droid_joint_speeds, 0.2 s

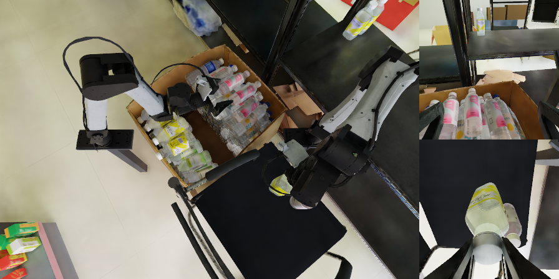R joints 142 80 72 -79 0 111, -185 -253 161, -4 3 -100, 52 -85 -5, 30. L joints -75 115 37 69 -11 -1, 151 -55 96, 42 -89 -14, -90 -43 0, 97. Camera -291 2 829, 33 -1 -94, -1 -100 0

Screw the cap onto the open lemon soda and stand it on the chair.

[0.09, 0.08, -0.48, 0.55, -0.01, 0.06, 0.80, 0.00, 0.00, 0.00, 0.00, 0.00, 0.00, 0.00]
